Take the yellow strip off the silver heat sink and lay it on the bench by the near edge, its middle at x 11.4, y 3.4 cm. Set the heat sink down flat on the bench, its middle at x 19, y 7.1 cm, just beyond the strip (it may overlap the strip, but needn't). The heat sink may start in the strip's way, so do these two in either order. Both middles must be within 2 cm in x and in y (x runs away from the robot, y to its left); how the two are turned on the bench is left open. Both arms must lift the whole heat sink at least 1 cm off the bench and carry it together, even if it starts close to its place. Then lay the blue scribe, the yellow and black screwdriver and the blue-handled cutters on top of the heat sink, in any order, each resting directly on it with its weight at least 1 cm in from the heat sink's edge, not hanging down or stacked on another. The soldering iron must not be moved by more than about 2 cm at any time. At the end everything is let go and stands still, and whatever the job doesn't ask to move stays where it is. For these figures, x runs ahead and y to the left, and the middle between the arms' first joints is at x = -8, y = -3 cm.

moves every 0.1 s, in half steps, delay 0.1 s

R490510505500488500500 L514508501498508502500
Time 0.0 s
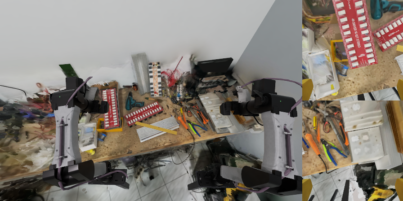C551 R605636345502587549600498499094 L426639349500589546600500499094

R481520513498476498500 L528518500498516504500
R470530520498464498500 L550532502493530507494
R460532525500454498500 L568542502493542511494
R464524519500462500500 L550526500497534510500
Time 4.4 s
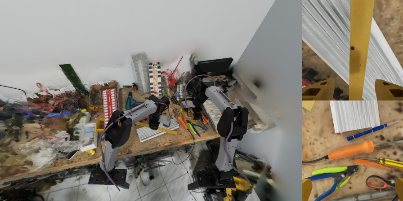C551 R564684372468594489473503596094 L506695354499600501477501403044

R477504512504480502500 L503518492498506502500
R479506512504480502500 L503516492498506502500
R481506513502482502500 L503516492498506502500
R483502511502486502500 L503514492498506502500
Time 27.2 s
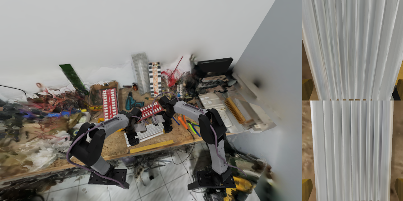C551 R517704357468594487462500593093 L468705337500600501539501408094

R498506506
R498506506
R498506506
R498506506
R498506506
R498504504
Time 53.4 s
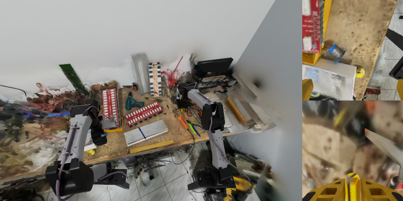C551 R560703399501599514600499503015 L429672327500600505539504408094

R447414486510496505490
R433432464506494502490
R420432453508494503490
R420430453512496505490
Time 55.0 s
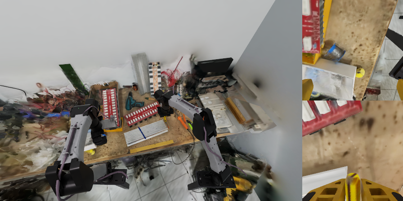C551 R522699373500599512599498515014 L429672327500600505539504408094

R435446457510500505490
R443446465511500507490
R438446469511500509490
R438450467509500507490
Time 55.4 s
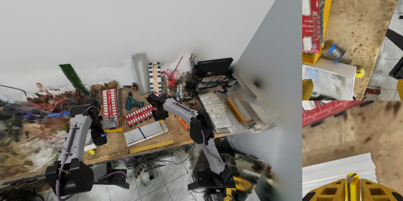C551 R513698365500599512599498517014 L429672327500600505539504408094

R429450462509500507490
R440462467508498505490
R443486463
R447498466504500500490
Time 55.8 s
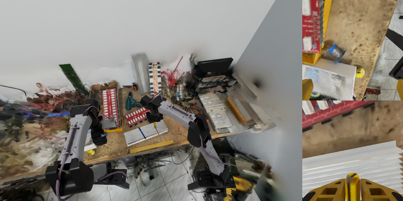C551 R502694358497599514598500520014 L429672327500600505539504408094

R445498465
R447492466504498502490
R465484481
R480494494506502502490
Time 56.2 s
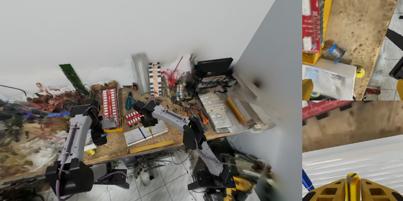C551 R495696353497599514598500522014 L429672327500600505539504408094

R492504501506504502490
R494512500
R498516496
R498510496
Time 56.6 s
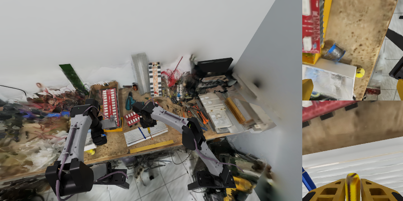C551 R494699353497599514598500520014 L429672327500600505539504408094

R496508496
R496510494
R496510494
R498508494
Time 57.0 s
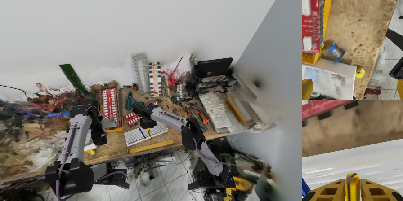C551 R494702353497599515598500520014 L429672327500600505539504408094

R498502496
R498496496
R498494496
R498494498
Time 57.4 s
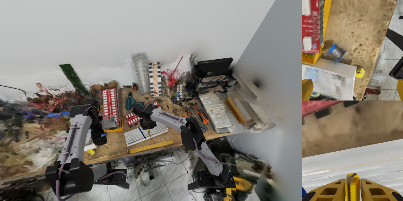C551 R494703353497599514598500520014 L429672327500600505539504408094

R498494496
R498492498
R498492498
R496492498
R496492498
R496492498
R496490498
R496490498
R496492498
R496490498
R496492498
R496492498
R496490498
R496490498
R496492498
R496490498
R496490498
R496490498
R496492498
R496490498
R496490498
R496492498502498500518
R496492498502498500518
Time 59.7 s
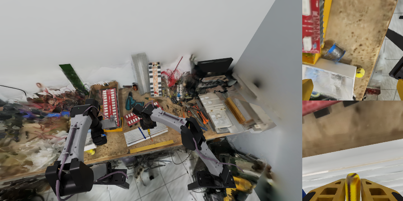C551 R494703353497599514598500520024 L429672327500600505539504408094

R496490498502498500514
R496490498
R496492498
R496490498
R494484500
R490476501
R488460505
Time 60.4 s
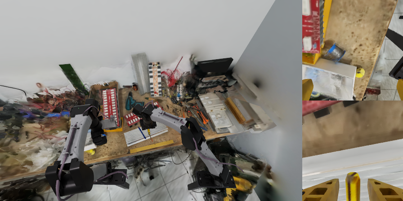C551 R494703353498599514598500520031 L429672327500600505539504408094

R483446507
R489424507507496507500
R497408508511492509500
R530420506504488500500
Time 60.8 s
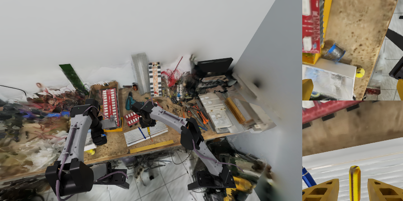C551 R494697353498599514598499520031 L429672327500600505539504408094

R557422509500484496500
R563422513500482496500
R577428516502482500500
R585444511500480500500
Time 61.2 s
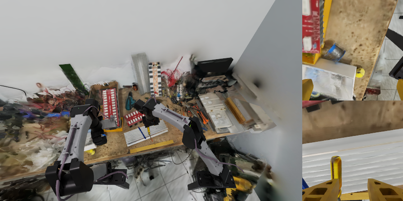C551 R503693353504599509596494526031 L429672327500600505539504408094

R590456505500478498500
R586458507500478500500
R586460507500476500500
R584460507500476500500
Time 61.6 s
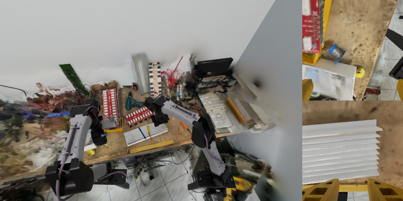C551 R521692354509599505593490535031 L429672327500600505539504408094

R584462507500476500500
R584464507500476500500
R584466507500476500500
R586466507502476498500
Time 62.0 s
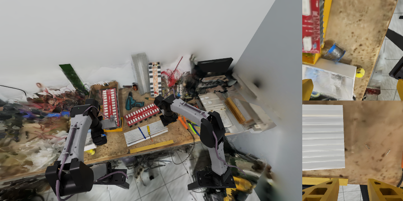C551 R533692355511599502590489542031 L429672327500600505539504408094

R586466509502476498500
R588466509502474498500
R589468511502474496500
R590470509502474496500
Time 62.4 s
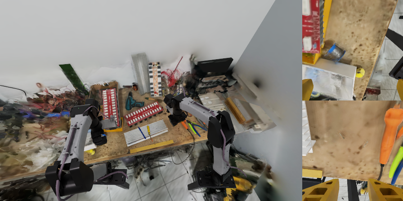C551 R550692356514599498586489550031 L429672327500600505539504408094

R588472509504474494500
R590472509504474494495
R592472509502474494495
R592472509502474494500
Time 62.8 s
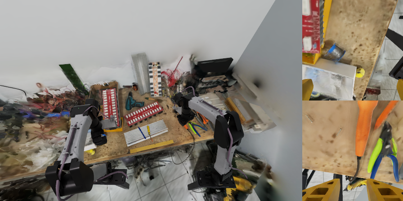C551 R564692357517598496581488557027 L429672327500600505539504408094

R592474509503474492500
R590474509503474492500
R590474507503474492500
R586492507501474492500
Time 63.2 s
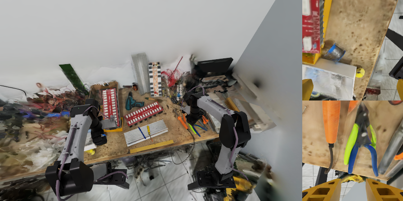C551 R579693358521598495576487564027 L429672327500600505539504408094

R574504506501474492500
R560510503501476492500
R546506500500478494500
R528506498500482494500
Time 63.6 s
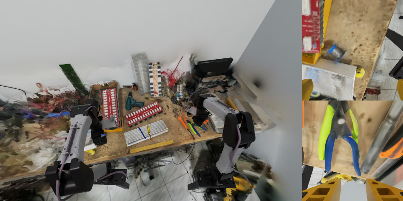C551 R587697359524597495570486570027 L429672327500600505539504408094

R516506499502486496500
R508508501502490496500
R506508498502492496500
R506508498500494496500
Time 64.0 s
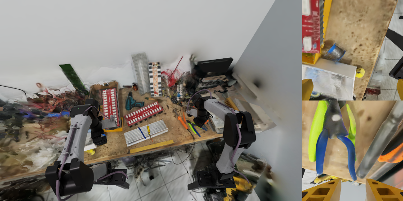C551 R588700359525597497567485573027 L429672327500600505539504408094

R504508496500494496500
R504510498500494498500
R504514496498494498500
R504510496498494498500
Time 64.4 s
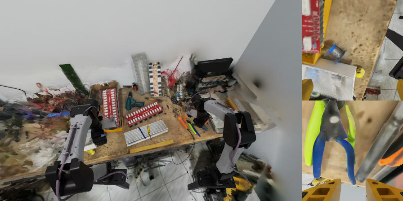C551 R589703359526597498566484574027 L429672327500600505539504408094

R504504496
R504500498
hold
hold
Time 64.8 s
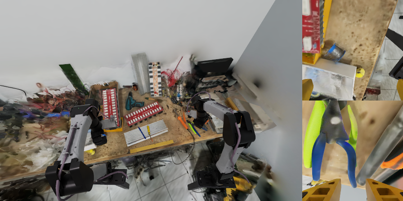C551 R589704359526597498565484574027 L429672327500600505539504408094

R502498498
R502498498
R502496498
R502496498
R502498498
hold
hold
R502496498
R502496498
R502496500
R500496500
R500496500
R500496500
R502496500
R502496500
R500496500
R500496500
R500496500
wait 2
R502496500
R504502500
R504508500500502498500
R504508500
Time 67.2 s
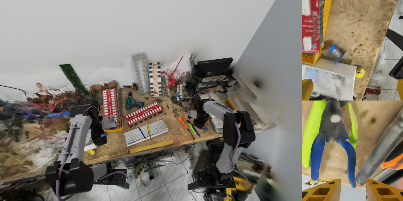C551 R589704359527596498564484575027 L429672327500600505539504408094

R504512500
R504518498500504500500
R504516496
R504518496
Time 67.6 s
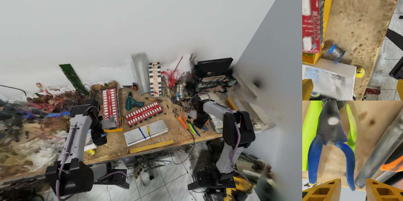C551 R589706359527596498564483575027 L429672327500600505539504408094

R504520498
R504518498
R504518496
R502518498
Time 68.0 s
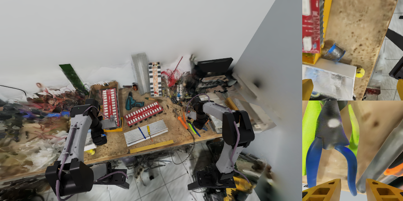C551 R590707359527596498564483575027 L429672327500600505539504408094

R502516498
R502520496
R502520498
R502518498
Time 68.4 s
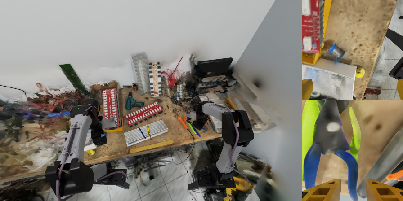C551 R590710359527596499564483575027 L429672327500600505539504408094

R502512496
R502508498
R502506498
R502506500
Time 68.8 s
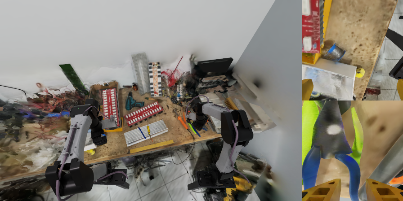C551 R590711359527596498564484575027 L429672327500600505539504408094

R502506498
R502504498
R502504498
R502504500
R502504500
R502504498
R502504500
R502504500
R502504500
R502504500
R502504500
R502504500
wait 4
R500500500502502500473
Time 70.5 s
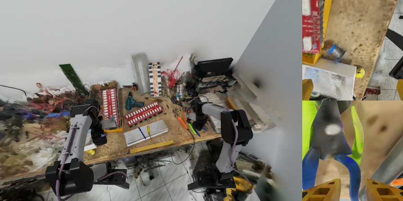C551 R590711359527596498565484574019 L429672327500600505539504408094

R500500500502502500473
R500500500500502500489
R498500500500502500489
R498500500500502500489
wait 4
R498492504
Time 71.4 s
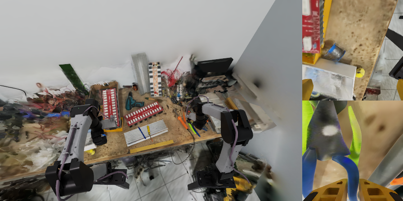C551 R590711359528596498565483574011 L429672327500600505539504408094

R497484508
R497468514
R497452518
R496422520506498502490
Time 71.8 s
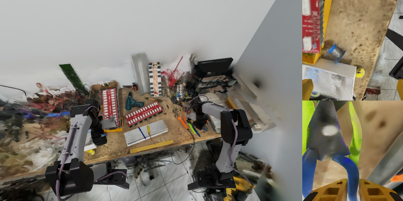C551 R590708358528596494566485574011 L429672327500600505539504408094

R496398520508498503490
R466386517512500503490
R436378519516504503490
R412408517518506503490
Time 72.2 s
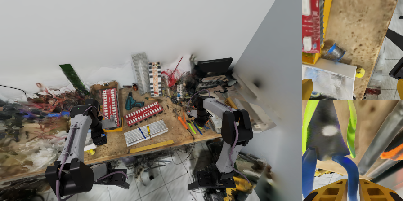C551 R586695359530595491567486573011 L429672327500600505539504408094

R401442512518508505490
R404466502512510505490
R406478498506512504490
R404488498504512504490
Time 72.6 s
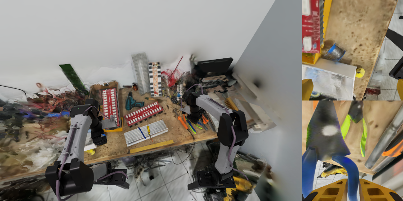C551 R573690359530595494568483571011 L429672327500600505539504408094

R402490496504512504490
R402488496507512507490
R400488496511512509490
R402488494513512511490
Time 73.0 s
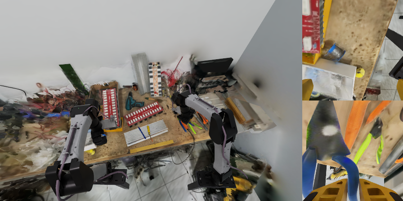C551 R558691358529595495571482568011 L429672327500600505539504408094

R402488492511512511490
R402488492511512513490
R402488492511512513490
R402488490511512515490
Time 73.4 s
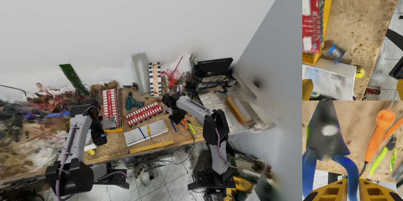C551 R542691357525597500576481563011 L429672327500600505539504408094

R400486490511510517490
R403486488509510517490
R405496488507510517490
R413504489505508514490
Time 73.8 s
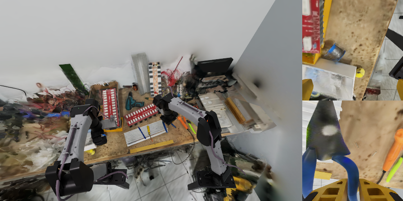C551 R528692356519598503579483558011 L429672327500600505539504408094

R423506488503508512490
R433504491501506512490
R452506494499504508490
R470510496
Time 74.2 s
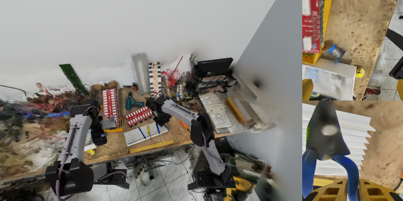C551 R520695355516599503582485555011 L429672327500600505539504408094

R482512497496500502490
R486510495
R484508497498498502490
R486506497498498502490
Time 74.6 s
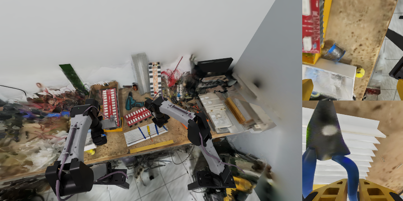C551 R519698355518598501582485555011 L429672327500600505539504408094

R486508497
R484508497498496502490
R486506497
R486506497
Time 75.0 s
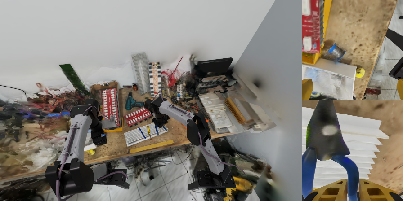C551 R520699355519598500582484554011 L429672327500600505539504408094

R486506495
R486506495
R486506495
R486506495
R486506495
R486504495
R488504497
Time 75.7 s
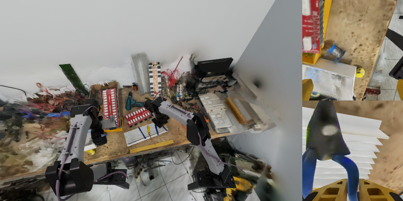C551 R520699355519598499582484555011 L429672327500600505539504408094

R488504497
R488504497498496502516
R488504497500496502516
R488502497500496502512
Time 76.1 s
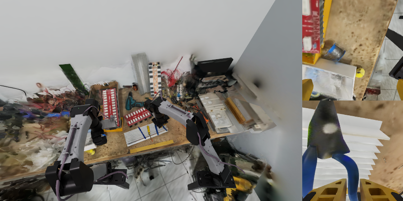C551 R519701354520598498582484555025 L429672327500600505539504408094

R492492499
R494490500
R494490502
R492482503504498506500
R489472507505498508500
R487456509509498511500
R485440511513498513500
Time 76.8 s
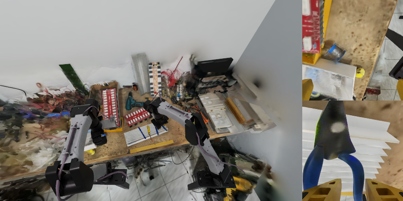C551 R518701354519598498582485555026 L429672327500600505539504408094

R491408507518498520500
R498378506522498524500
R537362495520498520500
R576370482515498513500
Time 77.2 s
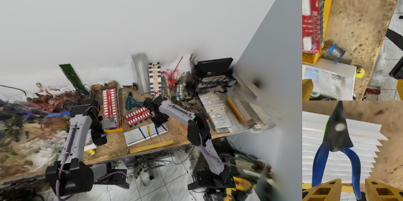C551 R519689354512599505583487554026 L429672327500600505539504408094

R594406476508496505500
R592436483
R575454486
R561462489504494500500
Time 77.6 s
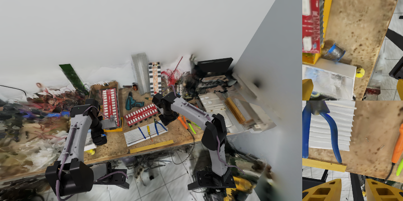C551 R531682351512599505584487553026 L429672327500600505539504408094

R547462492506494500500
R543462495506496500500
R539464495506496500500
R539464495508496501500
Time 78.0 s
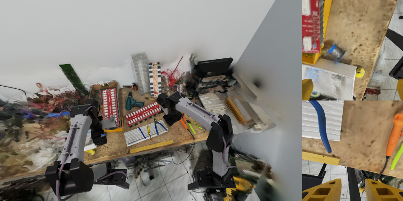C551 R535680350512599504583487554026 L429672327500600505539504408094

R537464493508496501500
R537464493508496501500
R537466495508496503500
R537468495506496500500
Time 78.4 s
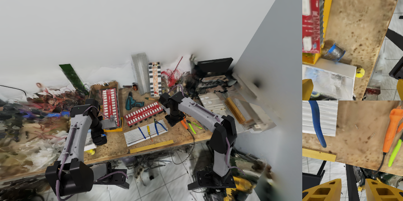C551 R539679349512599504583487554026 L429672327500600505539504408094

R528470498508496501500
R522472498508496503500
R520472498506496500500
R518472499508496503500
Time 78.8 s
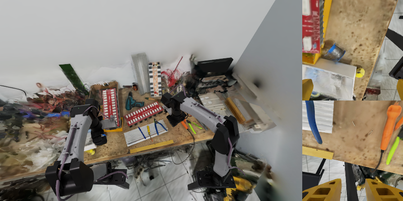C551 R540679348513599504583487554026 L429672327500600505539504408094

R516472499508496503500
R518472499508496503500
R518472499508496503500
R518472499508496503500
R516472499508498503500
R516472499508498503500
R516472499508498503500
R516472499508498503500
R516472499508498503500
R516472499508498503500
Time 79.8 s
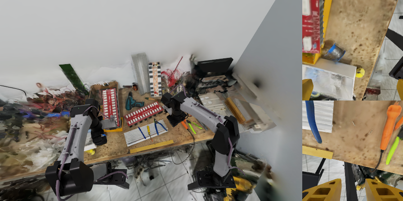C551 R540678348512599504583487554026 L429672327500600505539504408094

R514476501508498503500
R510486501
R506498500
hold
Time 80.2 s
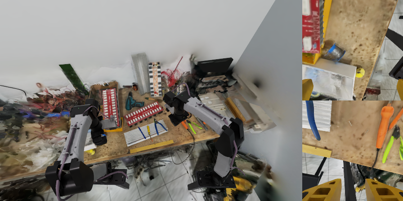C551 R542675348511599508583487554026 L429672327500600505539504408094

hold
hold
hold
hold
hold
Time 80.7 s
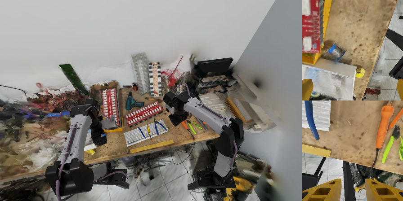C551 R542675348511599508583486555026 L429672327500600505539504408094

hold
hold
hold
hold
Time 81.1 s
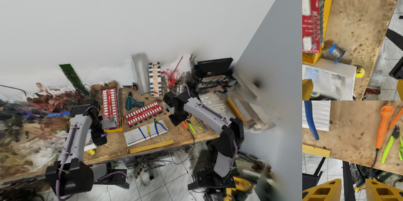C551 R542675348511599508583486555026 L429672327500600505539504408094

hold
hold
hold
hold
